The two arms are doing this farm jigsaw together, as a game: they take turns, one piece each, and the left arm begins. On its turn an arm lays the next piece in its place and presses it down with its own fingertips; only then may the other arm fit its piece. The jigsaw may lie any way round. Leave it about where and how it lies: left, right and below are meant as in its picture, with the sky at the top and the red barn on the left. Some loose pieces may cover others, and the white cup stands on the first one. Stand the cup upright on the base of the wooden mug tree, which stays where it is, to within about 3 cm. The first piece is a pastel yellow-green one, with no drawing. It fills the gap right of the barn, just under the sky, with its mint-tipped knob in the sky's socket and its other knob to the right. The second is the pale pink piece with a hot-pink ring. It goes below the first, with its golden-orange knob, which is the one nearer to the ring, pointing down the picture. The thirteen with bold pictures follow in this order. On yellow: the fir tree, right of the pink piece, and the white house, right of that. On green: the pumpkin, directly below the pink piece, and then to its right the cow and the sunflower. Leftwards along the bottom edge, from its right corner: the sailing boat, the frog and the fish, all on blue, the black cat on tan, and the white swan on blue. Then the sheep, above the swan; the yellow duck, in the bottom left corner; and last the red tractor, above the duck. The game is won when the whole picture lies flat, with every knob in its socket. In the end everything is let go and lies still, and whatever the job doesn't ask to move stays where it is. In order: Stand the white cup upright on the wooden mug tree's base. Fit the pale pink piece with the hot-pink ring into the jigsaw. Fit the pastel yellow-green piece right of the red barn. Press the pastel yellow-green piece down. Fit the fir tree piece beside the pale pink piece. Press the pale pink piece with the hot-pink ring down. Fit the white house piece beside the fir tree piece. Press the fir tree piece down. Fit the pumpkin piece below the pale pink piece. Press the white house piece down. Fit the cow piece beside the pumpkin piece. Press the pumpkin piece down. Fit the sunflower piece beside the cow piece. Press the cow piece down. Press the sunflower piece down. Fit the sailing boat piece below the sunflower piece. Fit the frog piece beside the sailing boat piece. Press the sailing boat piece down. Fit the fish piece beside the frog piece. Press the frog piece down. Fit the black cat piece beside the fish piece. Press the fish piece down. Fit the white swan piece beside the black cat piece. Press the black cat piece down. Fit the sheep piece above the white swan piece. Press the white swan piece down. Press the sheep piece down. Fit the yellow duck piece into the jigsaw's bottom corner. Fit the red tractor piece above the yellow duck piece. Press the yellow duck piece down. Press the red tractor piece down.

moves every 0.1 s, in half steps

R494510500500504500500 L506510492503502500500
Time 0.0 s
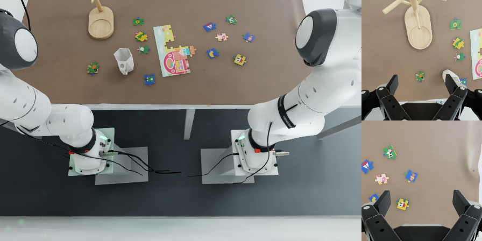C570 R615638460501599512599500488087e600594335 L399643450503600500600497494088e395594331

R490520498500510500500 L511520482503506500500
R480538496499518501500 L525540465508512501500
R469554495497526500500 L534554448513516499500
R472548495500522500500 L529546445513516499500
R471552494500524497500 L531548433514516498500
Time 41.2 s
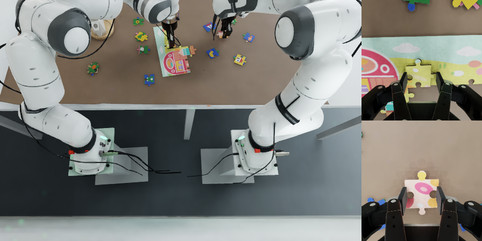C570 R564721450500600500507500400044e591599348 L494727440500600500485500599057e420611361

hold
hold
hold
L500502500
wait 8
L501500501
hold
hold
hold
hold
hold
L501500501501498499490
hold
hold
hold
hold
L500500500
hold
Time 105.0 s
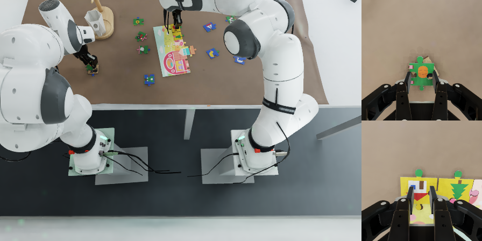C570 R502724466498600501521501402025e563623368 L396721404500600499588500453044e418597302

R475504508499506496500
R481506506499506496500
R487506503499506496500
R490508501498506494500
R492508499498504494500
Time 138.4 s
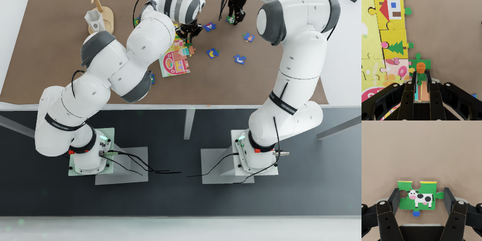C570 R581728480500600500532500405064e588615370 L518724441501600500598499519020e459631339

R499456499 L495506497
R499464499 L496508498
R497474497 L496512498
R497482497 L496516498
R499486499 L499518499
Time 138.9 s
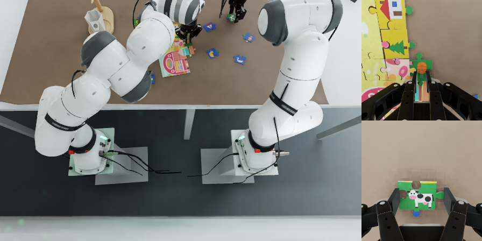C570 R581724480500600500532500405064e589614369 L517725441501600499598499519020e459631339

R499490499 L499520499
R499494499 L500520500
L501522501
L503522503
L501522504
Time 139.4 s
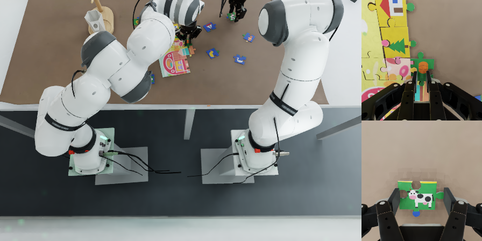C570 R580722480500600500533500406064e589613369 L517726440501600498598500519020e459631339

L501522504
L500520503
L500520503
L500520503
L499520501
L499520501
L499520501
L499520501
L499520501
L499520501
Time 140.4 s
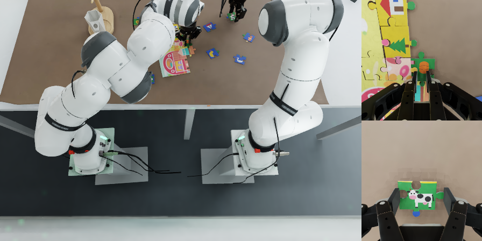C570 R581722480500600500533500405064e589613369 L517727440500600499598500519020e459631339

L499520501
L499520501
L499520501
L499520501
L499520501
L499520501
L499520501
L499520501
L501506504
L504490507
L505478509
L505464509
L500456518
L495452528
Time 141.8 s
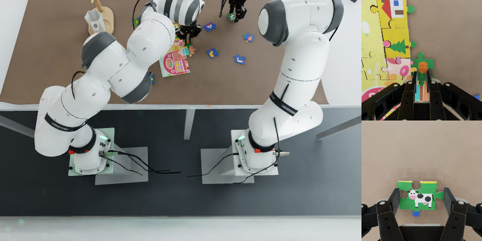C570 R581723480500600500533500405064e589613369 L517724441501600500598499519020e459631339

L485458540
L480468547
L478478551
L485484540
L489490536
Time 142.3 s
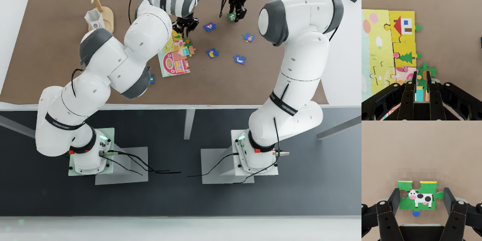C570 R581723480500600500533500405064e589613369 L513720447501600500598499521020e458630342

L495494531
L497496530498504504500
L495498531498504504500
L497498530500504506500
L497500530500504506500
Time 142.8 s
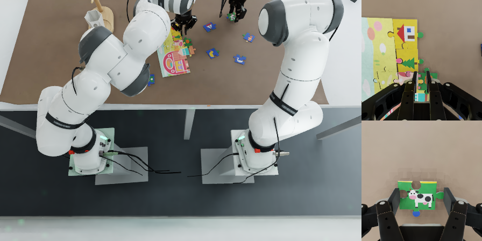C570 R581723480500600500533500405064e589613369 L511720450502600500598498521020e457631344

L500502530501504504500
L500502527500504506500
L501502523498504504500
L504500520498504504500
L505498517500506503500
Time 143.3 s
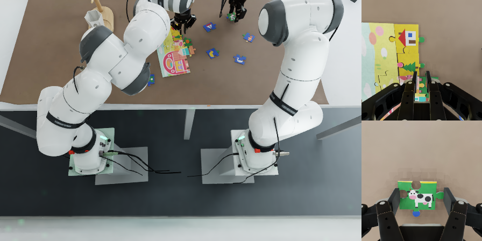C570 R581723480500600500533500405064e589613369 L510720452501600500598499521020e457632346

L505498514500506503500
L506498513
L506498513
L508496512
L509494508
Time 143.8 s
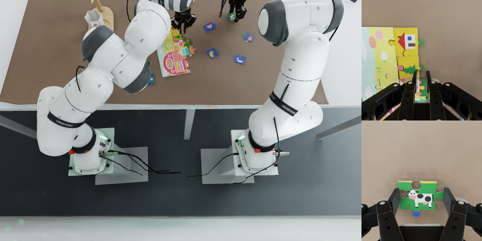C570 R581723480500600500533500405064e589613369 L510721453500600499598500519020e457634347

L508494503
L504494499
L501496499
hold
L497498497
L497498497
L497498497
L497498497
L497498497
L497498497
L497498497
L497498497
L497498497
L497498497
L497498497
L497498497
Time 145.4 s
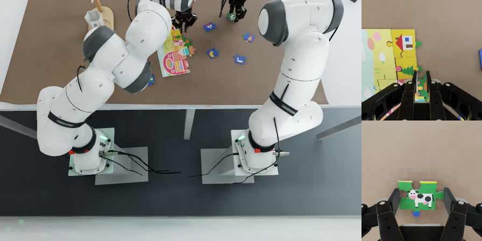C570 R581723480500600500533500405064e589613369 L511720454500600500598500518020e458634348

hold
hold
L500498497
L502498496
hold
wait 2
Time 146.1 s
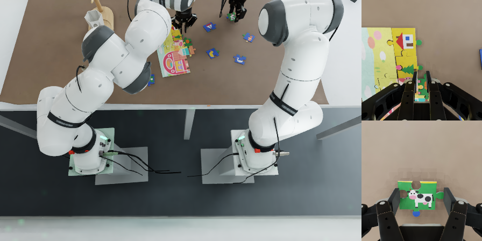C570 R581723480500600500533500405064e589613369 L511720453500600499598500519020e458634348

hold
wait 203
L486498499
L472496495
L450496491
L434496486
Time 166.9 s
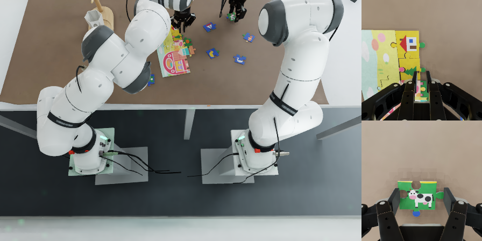C570 R581723480500600500533500405064e589613369 L509720454499600500598501519020e457634348

L429496480
L436492473
L447492470
L455492467
L462494469
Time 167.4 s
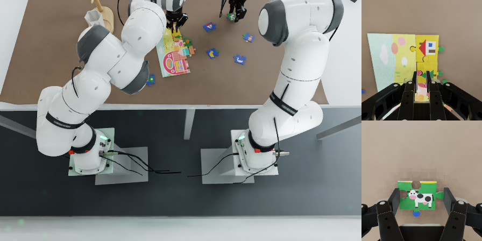C570 R581723480500600500533500405064e589613369 L499720454498600500598502520020e456630345

L466494471
L473496476
L473496476
L472498477
L469498477
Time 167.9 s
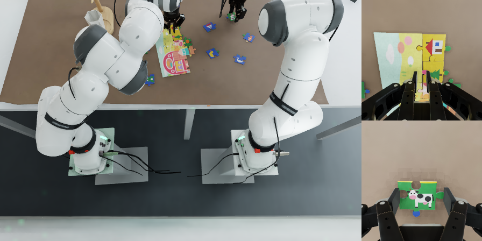C570 R581723480500600500533500405064e589613369 L496720453499600500598502521020e456628343

L474498477
L480496478
L486496478
L487494479
L487494479
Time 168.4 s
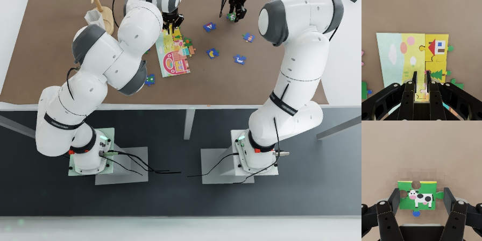C570 R581723480500600500533500405064e589613369 L495720453499600500598501520020e455627342

L484496479
L484502482
L484506488
L488508495
L493508501
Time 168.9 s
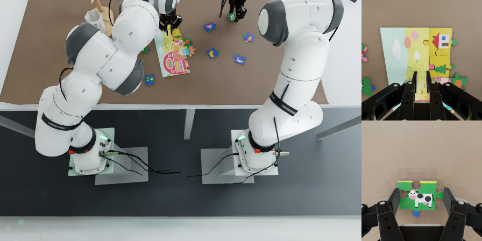C570 R581723480500600500533500405064e589613369 L493720450500600500598500518020e453623340

L500504503
L504502504
L504502504
L504502504
L502502506
L502502506
L502502506
L502502506
L502502506
L502502506
L502502506
L500502506
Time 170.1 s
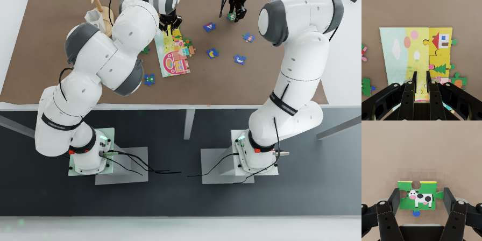C570 R581723480500600500533500405064e589613369 L493720450501600500598499518020e453623340

L500504506
L498504504
L498502504
L500502500
hold
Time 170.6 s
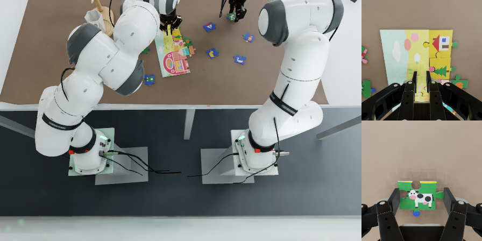C570 R581723480500600500533500405064e589613369 L493720451500600500598500518020e454624341

hold
L500498497
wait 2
L513500491
L526502487
L554506476
L573508468
L561508473
